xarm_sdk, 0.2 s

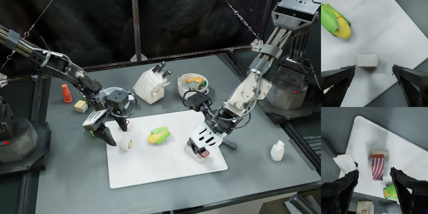R -151 -92 58, 37 13 -92, -39 92 -3, 59. L -57 152 61, -34 -41 -84, -79 61 2, 57. Camera -673 174 708, 73 -18 -66, -24 -97 0
right.set_servo_cartesian([-151.1, -91.8, 58.5, -178.3, 23.3, -156.4])
right.set_gripper_position(794)
left.set_servo_cartesian([-57.0, 152.4, 60.9, 178.9, -32.3, -127.2])
left.set_gripper_position(765)

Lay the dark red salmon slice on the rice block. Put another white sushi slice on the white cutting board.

right.set_servo_cartesian([-139.6, -115.9, 106.4, -180.5, 22.9, -157.3])
right.set_gripper_position(792)
left.set_servo_cartesian([-48.4, 179.4, 100.0, 180.5, -32.9, -128.6])
left.set_gripper_position(777)
